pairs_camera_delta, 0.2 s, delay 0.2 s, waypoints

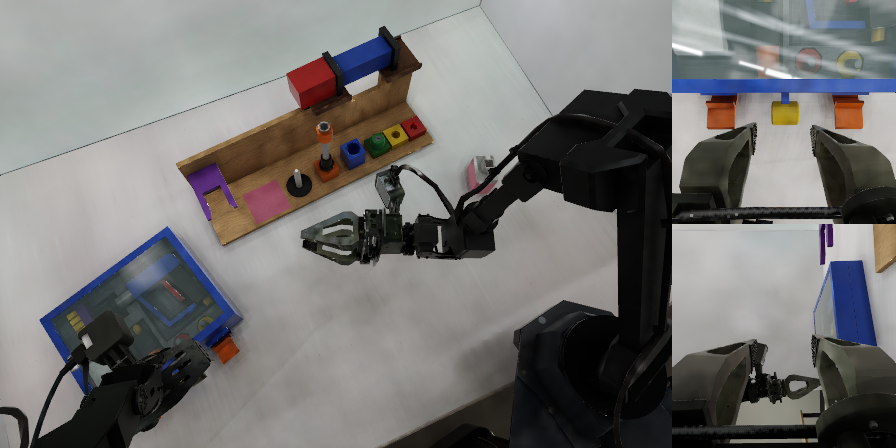R -39 23 640, -100 -1 1, 0 38 92, 45. L -235 234 632, -8 25 96, 76 -61 22, 48. Camera 763, -1 -35 -94

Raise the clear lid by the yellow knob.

R: position x=-1 y=+2 z=+6 rotation rx=-0.5 ry=+0.3 rz=-0.3 grip=-1 | L: position x=+0 y=+0 z=+0 rotation rx=-0.1 ry=+0.1 rz=-0.2 grip=+1
